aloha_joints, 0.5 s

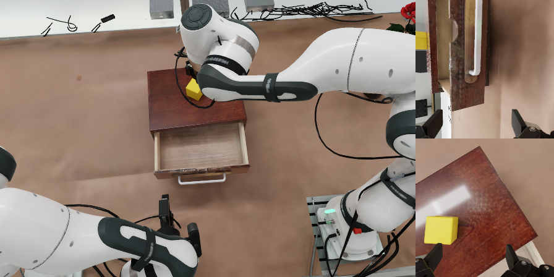R joints 35 8 20 -104 -16 112 92, 403 -70 318, 17 -12 -98, -53 -85 1, 88. L joints -69 12 -41 -137 59 96 -61, 61 104 176, 87 3 -50, -50 -2 -87, 88. Camera -146 -16 1102, 42 -3 -91, -9 -100 -1
[-1.207, 0.209, -0.721, -2.386, 1.022, 1.673, -1.064, 1.00, 0.607, 0.139, 0.346, -1.811, -0.276, 1.946, 1.612, 0.99]

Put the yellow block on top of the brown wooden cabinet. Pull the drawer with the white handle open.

done
